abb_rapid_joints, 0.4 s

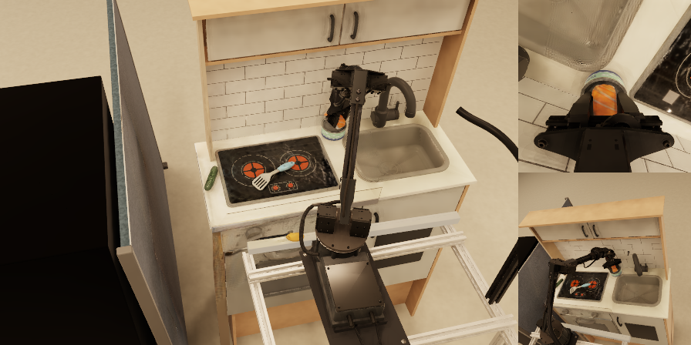R joints -17 44 -13 11 50 -55, 427 -111 59, 17 8 -98, -50 87 -2, 31. Camera -592 247 980, 68 -10 -73, -15 -99 0
MoveAbsJ [-17.4,44.2,-12.6,11.0,49.8,-55.2], vmax, fine, tool0;
g_MoveTo 30.6;

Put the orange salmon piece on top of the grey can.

MoveAbsJ [-17.4,45.9,-13.5,10.9,49.7,-55.1], vmax, fine, tool0;
g_MoveTo 45.5;
